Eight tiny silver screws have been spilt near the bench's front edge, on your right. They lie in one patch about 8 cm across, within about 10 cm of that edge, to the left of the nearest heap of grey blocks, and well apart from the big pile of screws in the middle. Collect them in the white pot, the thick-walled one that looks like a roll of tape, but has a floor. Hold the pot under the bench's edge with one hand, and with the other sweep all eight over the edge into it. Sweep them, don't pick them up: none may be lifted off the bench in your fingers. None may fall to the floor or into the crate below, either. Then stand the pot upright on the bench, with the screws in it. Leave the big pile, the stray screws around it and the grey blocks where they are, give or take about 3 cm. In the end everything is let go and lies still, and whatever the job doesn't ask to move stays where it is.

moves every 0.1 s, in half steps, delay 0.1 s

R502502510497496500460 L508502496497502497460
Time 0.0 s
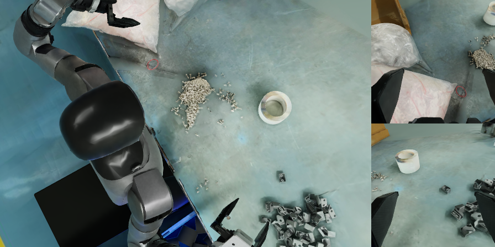C578 R541770254557526578579509439081e479778234 L474751370581558508511499401082e415749349

R503502518494494500460 L516506493494504498460
R508506543487486502473 L540516484484510494460
R511508564482480503492e523484475 L556524477477514493460e516502516
R516514595472468505500e551480470 L572530467471520491462e514498514
R516516618469460505500 L579532462468522488478
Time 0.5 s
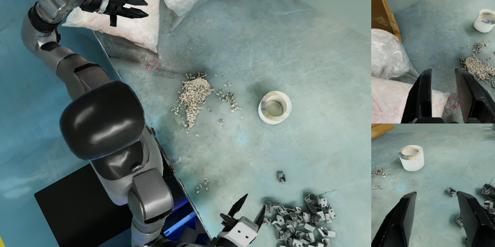C578 R543771262550533580584505446043e484777233 L481754367583555499506489401013e418751351

R517522635467456508500 L586526463469524484500
R518530633463458510500 L585528462468522486500
R520534632458458512500 L575526467471520488500
R519538629457460514500 L566524469475518489500
R517540614460464513500 L547516479482512493500
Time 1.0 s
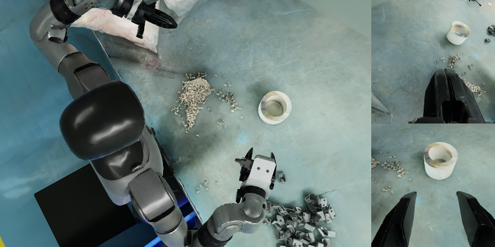C578 R548773292520554581597498477043e509770235 L497760361586544474489467406000e422751355

R516540602461468512500 L534510484488508495500
R515534578467474508500 L518502491495504496500
R517526564472478505500 L510496495
R512518542483486504500 L503492497
R511508530490490502500 L503492497
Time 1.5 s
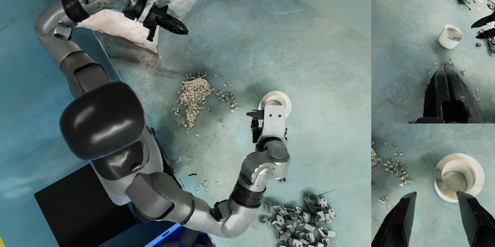C578 R550779312499573568600501500043e528759249 L503763358586540468484460410000e425751357

R508498515 L501492498
R508490509 L503492500
R508486506 L503492500
R508484506504500495500 L503492500
R508484506504500495500 L501492498
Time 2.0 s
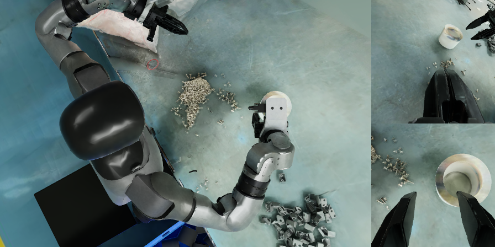C578 R551782314495576564600504503043e529758253 L503763358586540468484460410000e425751357

R508482506505500494500 L501490498
R508482506505500494500 L503492500
R508482506505500494500 L503492500
R508482506504500495500 L501492498
R508482506504500495500 L501492498
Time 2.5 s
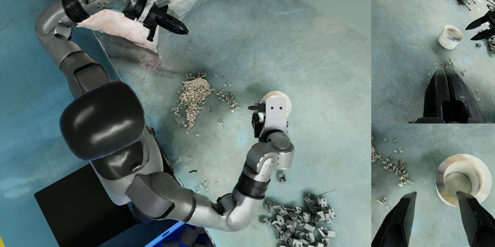C578 R551782314495576564600503504043e529758253 L503762358586540468484460410000e425751357

R506486505 L501492498
R506488505 L501492498
R506488505 L501492498
R506488505 L501494498
R506488505 L501496498
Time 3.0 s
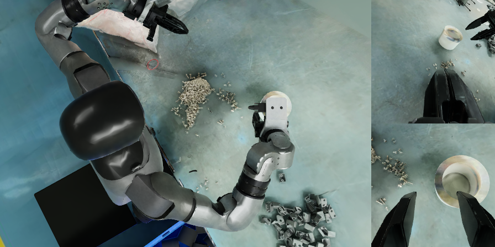C578 R551781314496576565600503504043e530758253 L503762359586539468484461409000e425751357

R506488505
R505490504
R503490503
R503490503
R503490503
R503490503
R503490503
R503492503
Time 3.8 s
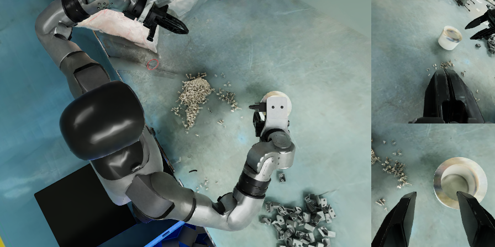C578 R551780315496576565600502504043e530757253 L503762358586539468484461409000e425751357

R502496501
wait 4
R502506504
R502512510
R506530524
R507546532
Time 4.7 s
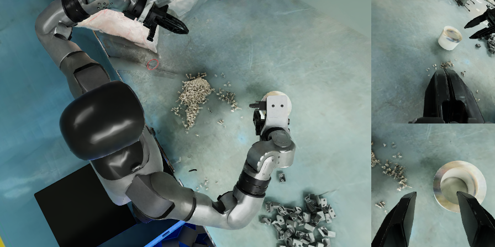C578 R551781316496575566600502504043e530758254 L503762358586539468483461409000e425751357

R506556536
R505558531
R502556525
R500552521
R500540516
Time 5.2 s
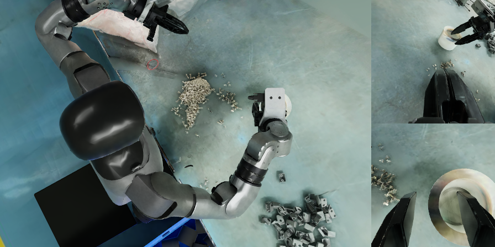C578 R552791323496575566600502504043e528762260 L503762358586539468483461409000e425751357

R499530510
R499518504
R497512503
R497508500500500500460
R496506502500500500460
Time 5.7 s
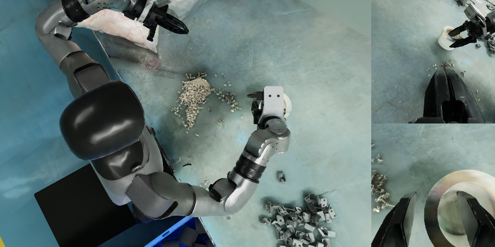C578 R553795325497575566600501503036e527764262 L503762358586539468483461409000e425751357

R494504500500498500471
R494506500499498502484
R494506500499498502486
R494506500499498502486
R494506500499500502486
R494512500
R494518500
R494516500
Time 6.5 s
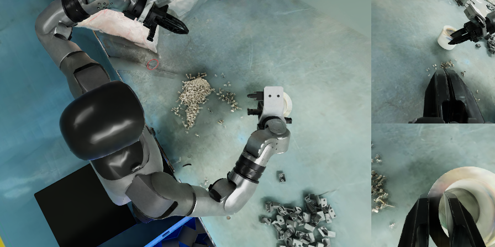C578 R553795325497575566600501503014e527764262 L503762358586539468483461409000e425751357

R494516500
R494516498
R493516496
R493516496
R493516496
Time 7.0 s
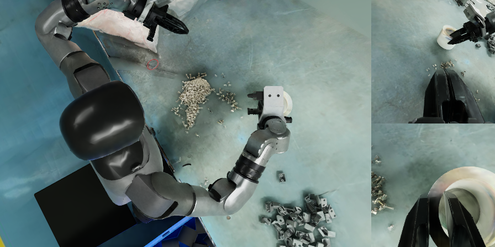C578 R553795326498574567600500503014e527764262 L503762358586539468483461409000e425751357

R493516496
R493516496
R493506496
R493496496
R491472492
R491446492
R485440477
R474450462
R460474430
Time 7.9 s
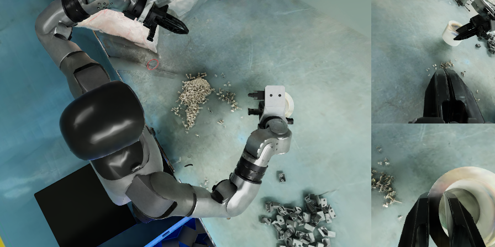C578 R552788322498576565600501502014e528762259 L503762358586539468483461409000e425751357

R448486409
R438492390
R435488388504494498490
R436486383505494497490
R439484386507494495490
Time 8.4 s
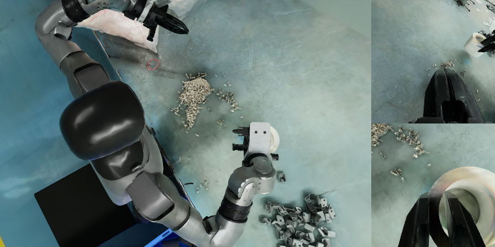C578 R542787301497577564600503501014e521764241 L503762358586539468483461409000e425751357

R443482391507494495490 L505502491498504499500
R446482394505496494490 L510504485498506499500e512512505
R440482394504496493490 L522510461500516497500e519516508
R433484391505496491490 L529518444498520499500
R420488396502496491490 L543528418500530497500
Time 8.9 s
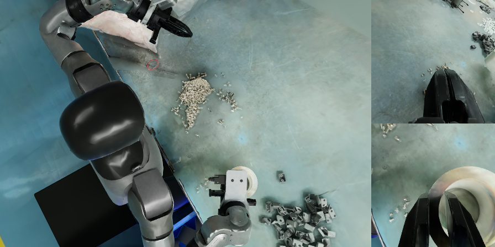C578 R527787273496575566600505501014e493761220 L506761354585536463477462410000e428753359

R413492398501496490490e347448489 L554530402500536494500
R397496408498494493490e352438508 L558536384500544494500
R388494419501492496490 L556544377501546496500
R392494435504494495490 L547550370504548495500
R393498441501494498490 L540556366508550496500
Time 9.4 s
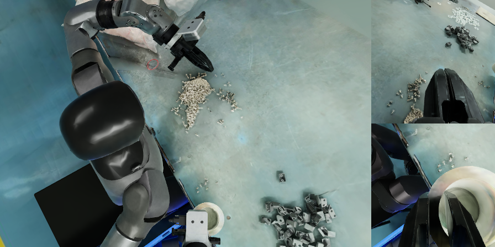C578 R506786252499574567600501500014e461753220 L518763332574529439448467421000e443758363

R407512458 L528558364514552493500
R421524475 L520558365519554490500
R443552502 L506558366524554487500
R450574516 L499554365527556484500
R459594533e491524523 L490556366528556482500
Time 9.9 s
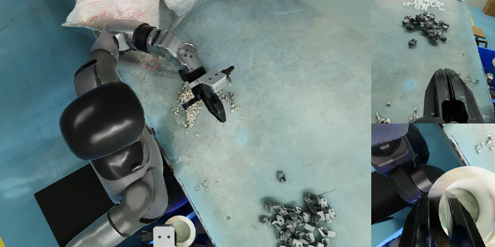C578 R491793246500574567600498503014e449750228 L525772303548531418419480445000e464767358

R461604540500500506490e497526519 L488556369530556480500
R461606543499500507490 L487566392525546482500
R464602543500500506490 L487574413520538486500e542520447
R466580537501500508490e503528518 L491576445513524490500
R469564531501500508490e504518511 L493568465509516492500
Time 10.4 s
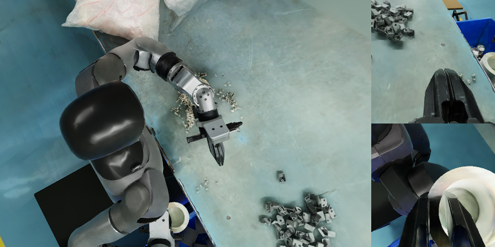C578 R488814255501574567600497503013e450760234 L523785280524540411404496472000e477770349

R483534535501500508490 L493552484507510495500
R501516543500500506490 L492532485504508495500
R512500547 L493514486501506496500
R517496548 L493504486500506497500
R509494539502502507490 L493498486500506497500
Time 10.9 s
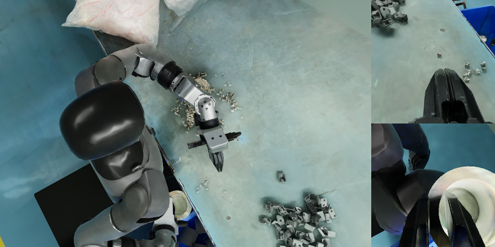C578 R491821263500575566600497503013e452765237 L524794279522543412403499475000e477773346

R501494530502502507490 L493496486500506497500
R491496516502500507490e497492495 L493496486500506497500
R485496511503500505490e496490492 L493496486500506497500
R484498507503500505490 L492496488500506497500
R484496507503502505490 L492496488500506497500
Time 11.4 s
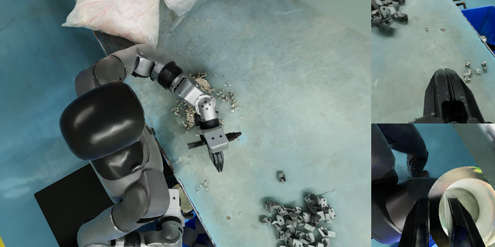C578 R494820267499576566600498504013e453767238 L524794279522543412403498475000e477773346

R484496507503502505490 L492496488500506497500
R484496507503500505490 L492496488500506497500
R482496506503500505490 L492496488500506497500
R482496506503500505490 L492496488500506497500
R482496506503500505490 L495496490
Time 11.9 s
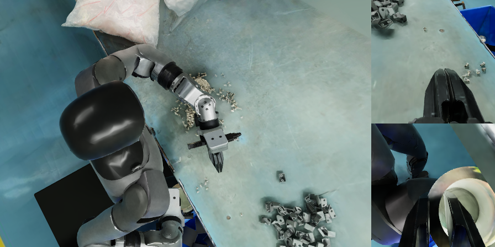C578 R494820267499575566600498503013e453767238 L523794278521542412403499476000e477773346

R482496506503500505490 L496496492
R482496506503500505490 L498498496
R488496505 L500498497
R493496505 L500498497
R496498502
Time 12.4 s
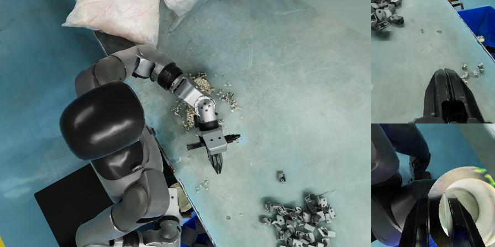C578 R492820267498575566600500504013e452766238 L523794278520542412403499477000e477773345

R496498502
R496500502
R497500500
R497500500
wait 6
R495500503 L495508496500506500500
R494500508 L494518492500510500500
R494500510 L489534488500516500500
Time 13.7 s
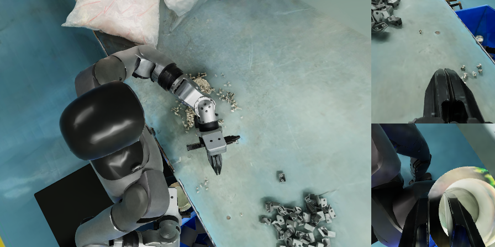C578 R491820268497574567600501503013e452766238 L522794277518542411402500480000e478774345

R497500510 L486544486500520500500
R498500506 L486544488502516501500
L487538494502508501500
L472524492
L458512485
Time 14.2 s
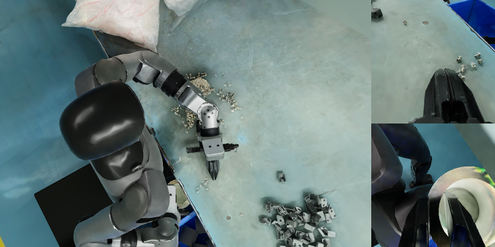C578 R491820270497574567600501503013e451765239 L520802274509542410401500490000e478775342

L446504478
L441504477
L441504477
L443504478
L456504484
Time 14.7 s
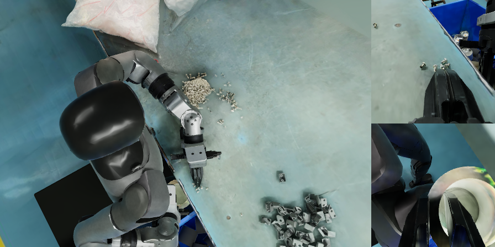C578 R490820269497574567600501503013e451765239 L509802269509542410400500490000e473778343

L467504490
L475504492
Re502496491 L477504493e480512496
Re502494491 L477504493e481512494
L480502493
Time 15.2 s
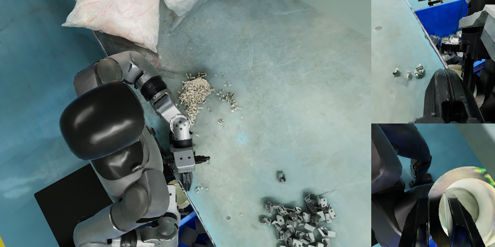C578 R491820270498575567600500503013e451765239 L503802267509542410400500491000e470779343

L480500493
L480500493
L484484497
L493468499
L513462506
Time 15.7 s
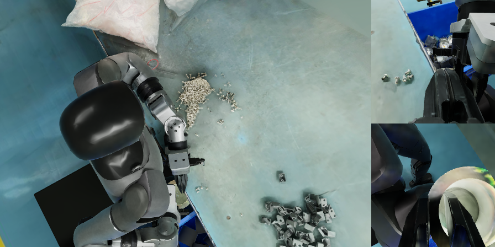C578 R490820269497575566600501503013e451765238 L500800266509543410400501491000e469780342

L528466510
L554484517499504504500
L576498522499506504500
L583504523497504503500
L577506523496502505500
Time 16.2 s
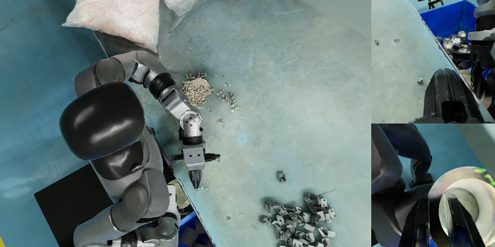C578 R490820270497575567600501503013e451765238 L511795269506544410400502494000e476776342

L554504520496502505500
L538502514
L519500508
L510498503
L504496501
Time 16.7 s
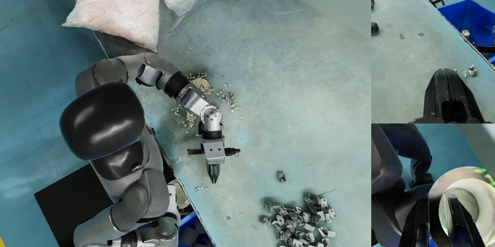C578 R490820270497575567600501503013e451765238 L520797272504544410400501496000e481774340

L501494498
L501494498
L501496498
L501496498
L501496498
L502496501
L502496501
L502496501
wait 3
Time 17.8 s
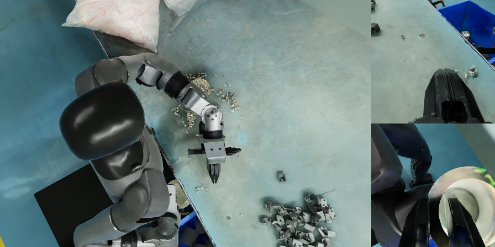C578 R490820270497575567600501503013e451765238 L520796272504543410400500495000e481774340

hold
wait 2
R504500493 L497508500500490500500
R507500485 L496514502500478500500
R511502481 L493526502500470500500
R513502482 L492536501503466500500
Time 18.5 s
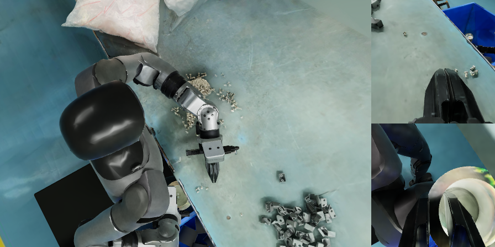C578 R491820268497575566600501503013e452765237 L520797272511541410401499487000e478776341

R509500486 L487532494504478498500
R504500493 L481524489504492498500
L466514479
L451510471
L442506467
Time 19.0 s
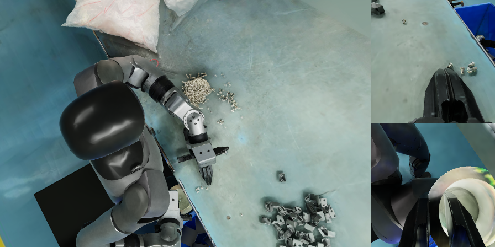C578 R492820266498575567600501503013e453765235 L516802270522542412403499475000e472780340

L442504467
L452506473
L463504479
L472506484
L475504486
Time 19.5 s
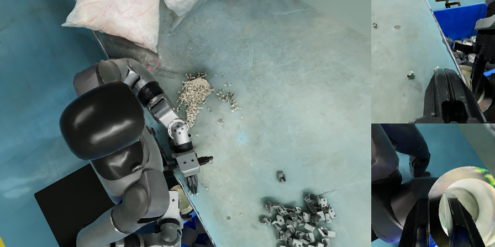C578 R492820266498575567600500503013e453765235 L508802265522542412403499475000e468782339

L475504486
L476502485
L476504485
L476502485
L481484489
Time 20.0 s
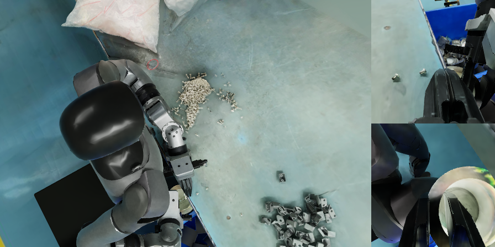C578 R492820266498575567600500503013e453765235 L504802263522543412403499475000e466783338

L486468491e499504489
L504460498e511500491
L520460507
L546480520500504500500
L565492526499508502500
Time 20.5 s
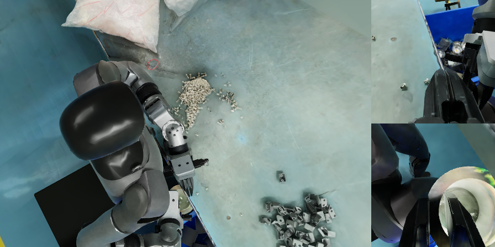C578 R492820266498575567600500503013e453765235 L506796264522543413403501476000e469782338

L573504528499508502500
L570506525497508503500
L548504517497506503500
L533502510
L513502503
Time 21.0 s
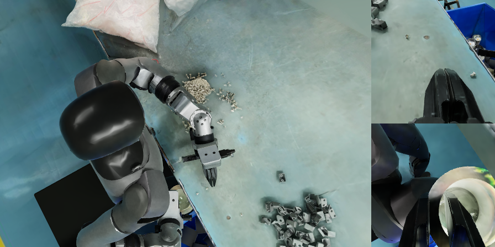C578 R492820266498575567600500503013e453765235 L520796270517543412402500481000e477778339

L506500500
hold
hold
L498498496
L498498496
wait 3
Le514482517
Le528460532
